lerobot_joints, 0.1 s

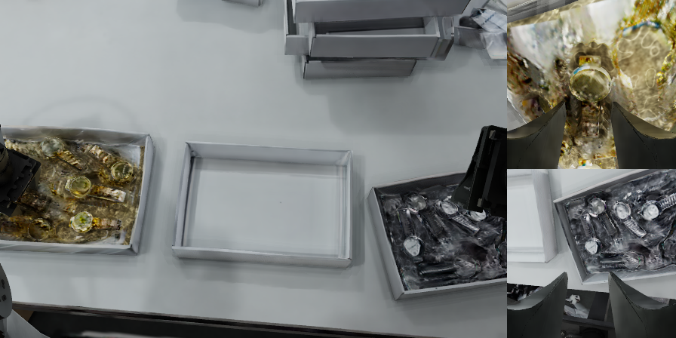R joints -17 80 80 -64 -19 -9, 292 -269 204, 48 19 -85, -1 -97 -22, 41. L joints 28 101 65 -43 -13 -45, 281 396 34, 6 29 -96, 96 -26 -2, 42. Camera -2 -16 861, 42 5 -91, 11 -99 0
{"right_j1.pos": -17.4, "right_j2.pos": 80.2, "right_j3.pos": 79.6, "right_j4.pos": -64.1, "right_j5.pos": -19.4, "right_j6.pos": -9.2, "right_grip.pos": 47, "left_j1.pos": 27.9, "left_j2.pos": 100.7, "left_j3.pos": 64.7, "left_j4.pos": -42.6, "left_j5.pos": -13.3, "left_j6.pos": -45.3, "left_grip.pos": 49}

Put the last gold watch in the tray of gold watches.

{"right_j1.pos": -17.4, "right_j2.pos": 80.2, "right_j3.pos": 79.6, "right_j4.pos": -64.1, "right_j5.pos": -19.4, "right_j6.pos": -9.2, "right_grip.pos": 46, "left_j1.pos": 27.7, "left_j2.pos": 100.8, "left_j3.pos": 67.0, "left_j4.pos": -44.6, "left_j5.pos": -12.7, "left_j6.pos": -45.0, "left_grip.pos": 48}
